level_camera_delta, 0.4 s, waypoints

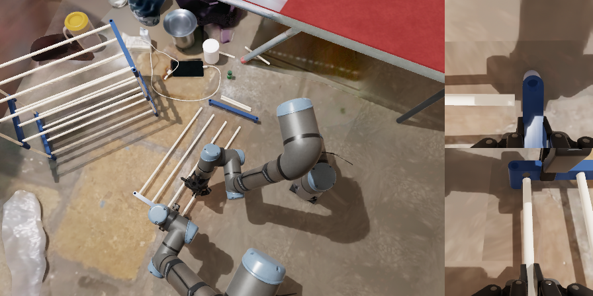R -132 1341 177, -28 84 -46, -85 0 53, 10. L -236 1343 66, 0 100 0, -53 0 -85, 21. Camera 1383, 0 96 29, 100 0 0

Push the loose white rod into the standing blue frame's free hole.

R497501496501500499490 L499499501501499500479
